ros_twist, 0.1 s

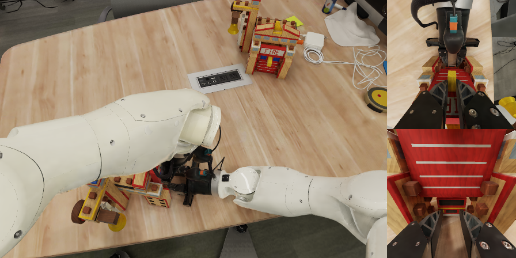R 433 -24 16, 40 87 -29, 91 -42 -1, 29. L 430 -36 144, 10 23 -97, -91 42 0, 14. Camera 171 -46 744, 50 -12 -86, -24 -97 0

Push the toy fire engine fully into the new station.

right_twist: {linear: {x: 0.018, y: 0.023, z: 0.003}, angular: {x: 0.00, y: 0.00, z: 0.00}}
right_gripper: {position: 0.029}
left_twist: {linear: {x: 0.000, y: 0.000, z: 0.000}, angular: {x: 0.00, y: 0.00, z: 0.00}}
left_gripper: {position: 0.000}
